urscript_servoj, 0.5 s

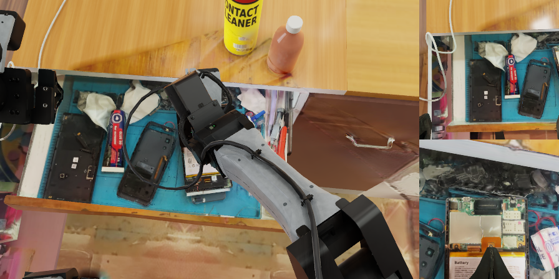R joints 39 103 67 -27 12 23, 353 16 79, 49 12 -87, 21 -98 -2, 0. L joints 12 78 97 -83 6 11, 282 261 306, 46 -2 -89, -1 -100 1, 98. Camera 61 -23 823, 32 3 -95, 9 -100 0
servoj([0.6754, 1.7955, 1.1721, -0.4665, 0.2103, 0.4096]) # right
rq_move(255) # right
servoj([0.2107, 1.3599, 1.6979, -1.4409, 0.1103, 0.1855]) # left
rq_move(0) # left

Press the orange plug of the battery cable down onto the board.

servoj([0.6847, 1.8091, 1.1638, -0.4617, 0.2300, 0.4204]) # right
